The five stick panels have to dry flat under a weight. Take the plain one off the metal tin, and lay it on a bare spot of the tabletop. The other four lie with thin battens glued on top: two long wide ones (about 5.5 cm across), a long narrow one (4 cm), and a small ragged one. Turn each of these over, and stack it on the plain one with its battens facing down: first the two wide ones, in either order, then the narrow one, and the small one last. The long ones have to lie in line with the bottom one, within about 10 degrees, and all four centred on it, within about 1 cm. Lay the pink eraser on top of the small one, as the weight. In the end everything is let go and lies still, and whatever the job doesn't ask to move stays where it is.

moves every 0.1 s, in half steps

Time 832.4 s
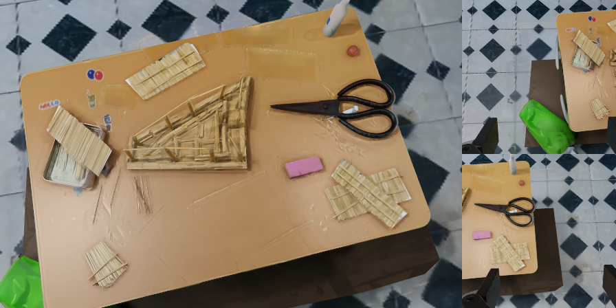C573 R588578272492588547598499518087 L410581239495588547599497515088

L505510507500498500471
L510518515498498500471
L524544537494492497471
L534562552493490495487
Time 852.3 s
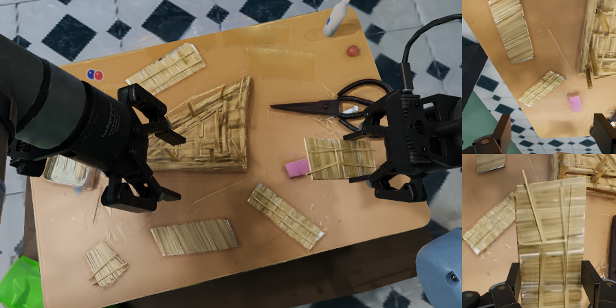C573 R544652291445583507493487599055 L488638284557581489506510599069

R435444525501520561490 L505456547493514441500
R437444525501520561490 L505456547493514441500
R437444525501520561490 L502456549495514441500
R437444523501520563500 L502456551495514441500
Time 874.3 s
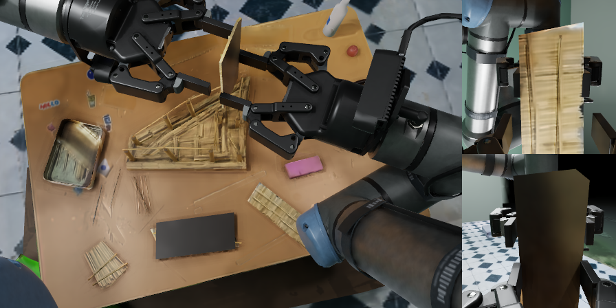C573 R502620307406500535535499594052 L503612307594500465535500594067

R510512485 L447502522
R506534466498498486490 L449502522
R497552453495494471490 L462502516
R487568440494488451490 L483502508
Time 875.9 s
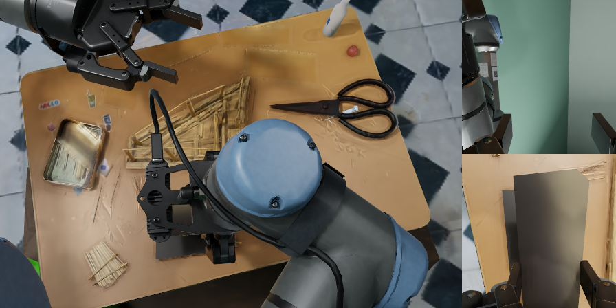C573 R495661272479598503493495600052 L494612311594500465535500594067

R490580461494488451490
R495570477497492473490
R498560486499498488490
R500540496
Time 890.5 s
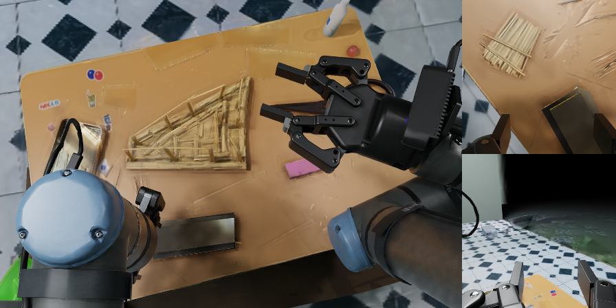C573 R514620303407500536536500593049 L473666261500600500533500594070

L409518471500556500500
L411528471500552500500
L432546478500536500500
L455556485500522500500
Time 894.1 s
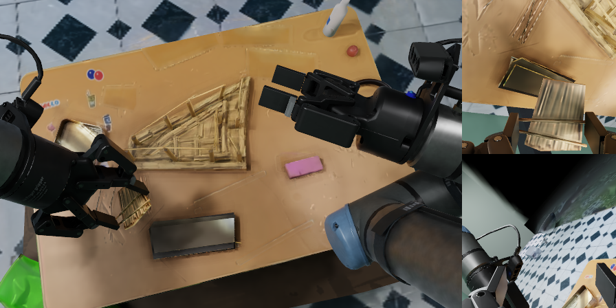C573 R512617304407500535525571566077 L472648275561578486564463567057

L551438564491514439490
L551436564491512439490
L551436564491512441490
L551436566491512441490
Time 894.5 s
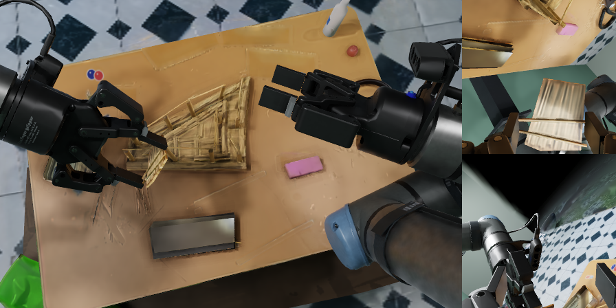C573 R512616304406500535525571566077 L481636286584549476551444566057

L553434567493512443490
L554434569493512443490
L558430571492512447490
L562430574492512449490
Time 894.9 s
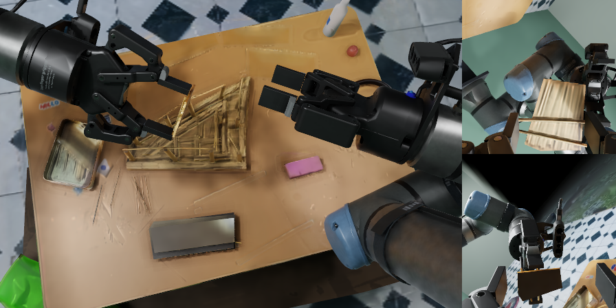C573 R512617304406500535525571566077 L491624299593515467534433566057

L566438560494508461490
L565448548497504473490
L554470520499502488490
L541484507
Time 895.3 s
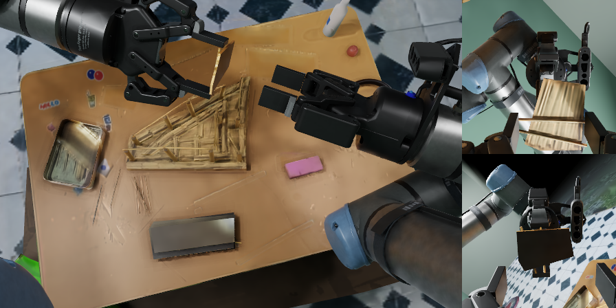C573 R512617304406500535525571566077 L502615306593500464525430566057

L521498494
L510498497
hold
hold
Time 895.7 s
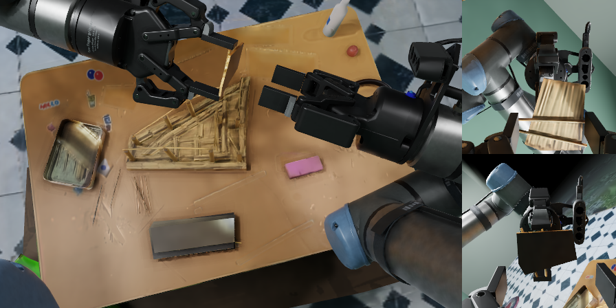C573 R512617304406500535525571566077 L504615306593500464525430566057

hold
R487500505
R475500507
R454500515
R443500520498502500500
R452500519
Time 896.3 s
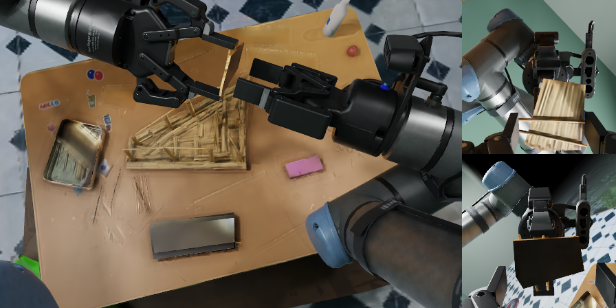C573 R505616306406500535525571566077 L504615306593500464525429566057

R470500513
R489500505500500500477
R496500502500500500477
R498500500500500500477
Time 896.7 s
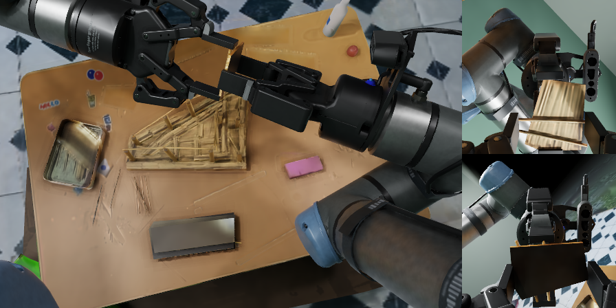C573 R502616308407500536525572565064 L504615306593500464525429566057

R500500500500500500490
R500500500500500500490
R500500500500500500490
L498500500500500500514
L498500500500500500514
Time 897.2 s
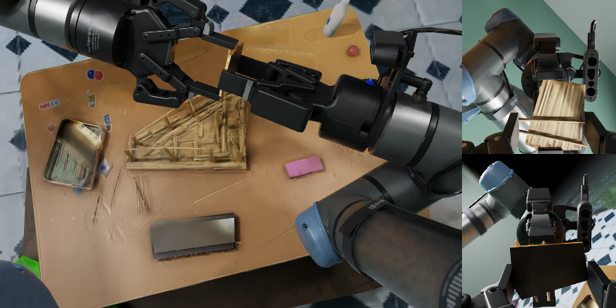C573 R502616308407500536525572565064 L504615306593500464525429566057

L489500505500500500514
L481500508500500500506
R505506493 L458500517
R510512485 L441500523
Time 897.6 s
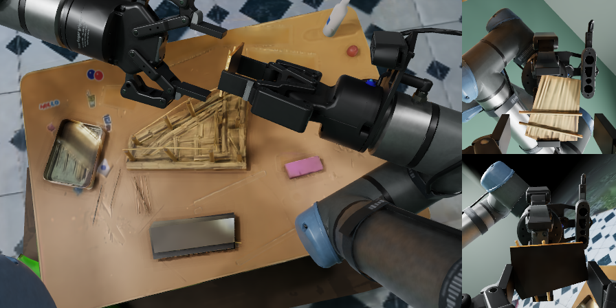C573 R502617307407500536525571565065 L500615307593500464525429566070

R504534466491502487490 L413494534
R495552455485504474490 L401490539
R483568442477506457490 L403488537
R481572439474508451490 L418490531
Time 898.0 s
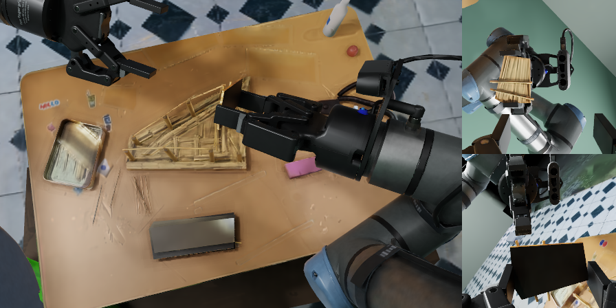C573 R501627299409520537540572557064 L484612314593500464525429566070

R477572437468508442490 L443492522
R479568439469510440490 L460496515
R480564443467508438490 L481500506
R482564444467510438490 L492502503
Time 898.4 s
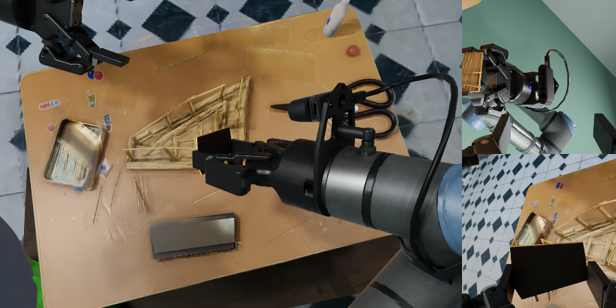C573 R497640288427560533569561539064 L477611316593500464525429566070

R482562446465510438490
R480562445467510438490
R482562446467510440490
R482564446467510440490
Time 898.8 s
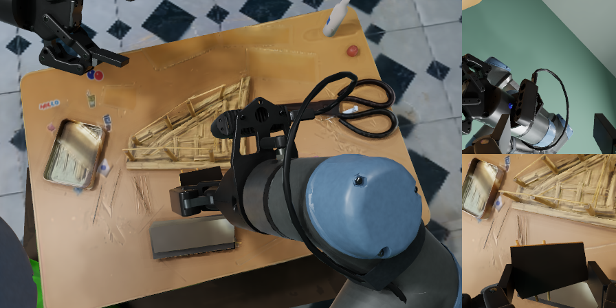C573 R493652278459589521590536524064 L477611316593500464525429566070

R482568446467510442490
R482576446468508442490
R485582452474508451490
R487582460477506457490
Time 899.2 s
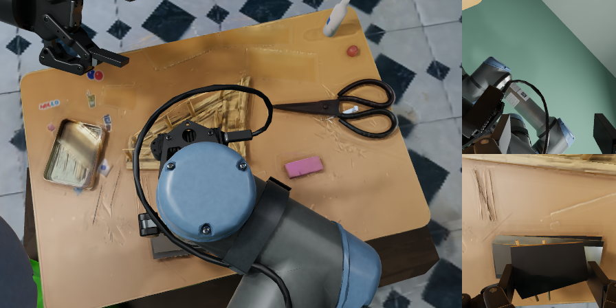C573 R491663269489599505598510515064 L477612316593500464525429566070

R493568477487504476490
R495556487493502489490
R500536496
R500526498
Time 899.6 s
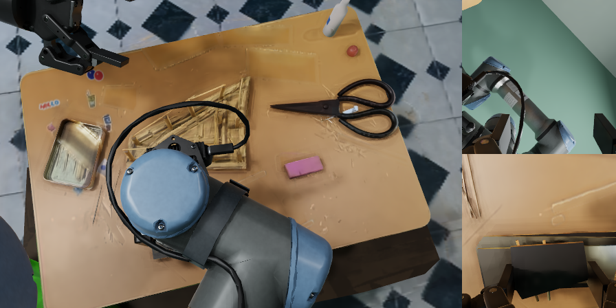C573 R489675267500600500599500513064 L477612316593500464525429566070

R502510498
R502506498
R502502498500500500514
R500500500500500500512
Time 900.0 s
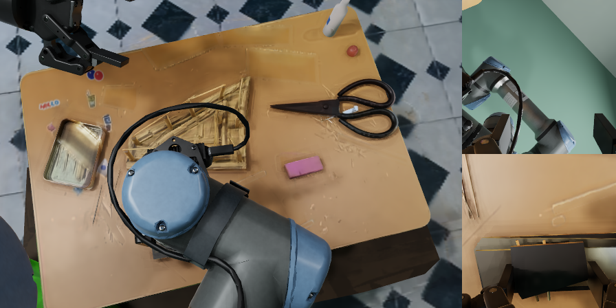C573 R489675267500600500599500513068 L477612316593500464525429566070

R502488498500500500512
R502476498500500500506
R513454508500512500465
R524444517500524500466
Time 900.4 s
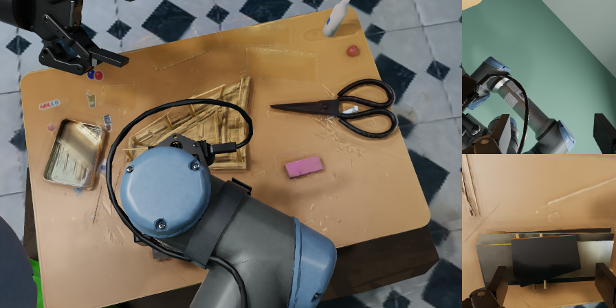C573 R491671267501600499600499509072 L477612316593500464525429566070

R548448534500544500465
R564462542502556500474
R573478549502568500489
R573488545500570500500
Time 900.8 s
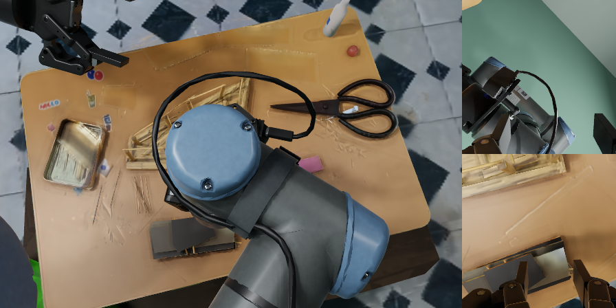C573 R502664274500600500596500473042 L477612316593500464525429566070

R571494545500570500500
R570496542500570500500
R568498542500572500500
R570498542500572500500
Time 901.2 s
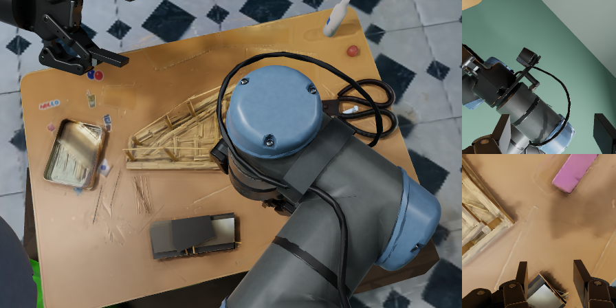C573 R514664282500600500575500434042 L477612316593500464525429566070

R572500543500570500500
R574502543500568500500
R575514547500566500500
R577522547500562500500
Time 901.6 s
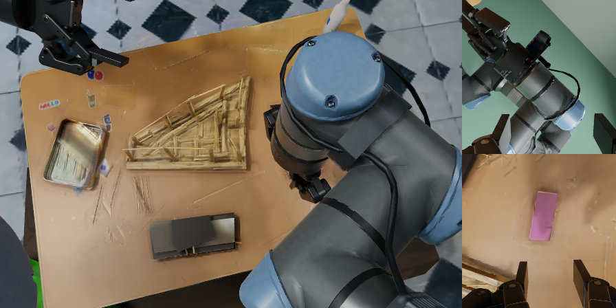C573 R525664289500600500545500411042 L477612316593500464525429566070

R558544535500544500500
R542556523500526500500
R517550510500510500500
R509534505
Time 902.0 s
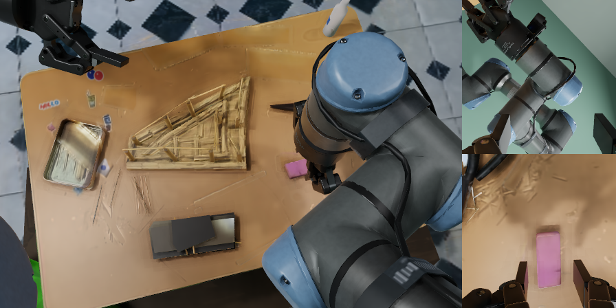C573 R534673295500600500526500403042 L477612316593500464525429566070

R500514500
R502508498
hold
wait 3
R502510500500498500500
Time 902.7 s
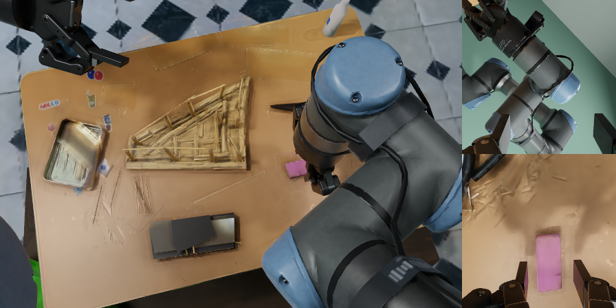C573 R534674294500600500525500403042 L477612316593500464525429566070

R502520502500496500500
R502526502
R502524500
R502514500500500500470
